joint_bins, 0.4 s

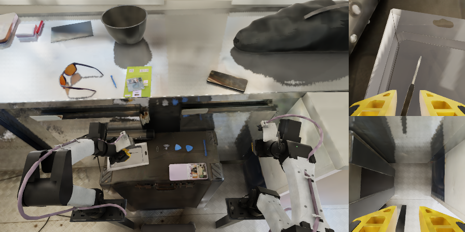R joints -16 49 41 -52 -9 -16, 214 -343 131, 50 2 -86, 4 -100 0, 21. L joints 1 83 30 -22 35 63, 240 223 17, 23 -57 -79, -92 -39 1, 21. Camera -126 15 859, 56 -1 -83, -1 -100 1

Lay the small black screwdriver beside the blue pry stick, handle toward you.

128 128 128 128 128 128 55 128 128 128 127 128 128 0
